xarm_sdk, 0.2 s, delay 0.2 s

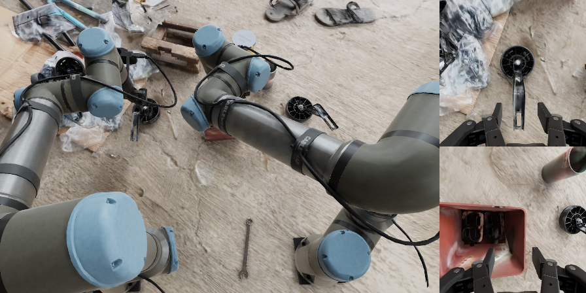R 480 -63 172, 7 -23 -97, 15 -96 24, 57. L 477 266 183, 10 1 -100, -8 -100 -2, 56. Camera -41 -8 999, 41 -1 -91, -3 -100 -1
right.set_servo_cartesian([480.3, -63.3, 171.5, 166.1, -1.6, 9.2])
right.set_gripper_position(551)
left.set_servo_cartesian([476.8, 265.9, 182.5, -178.9, -5.6, -4.9])
left.set_gripper_position(543)

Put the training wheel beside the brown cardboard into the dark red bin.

right.set_servo_cartesian([464.3, -189.5, 177.5, 174.2, -13.6, 17.8])
right.set_gripper_position(547)
left.set_servo_cartesian([482.9, 265.5, 125.3, -179.0, -5.5, -5.0])
left.set_gripper_position(545)
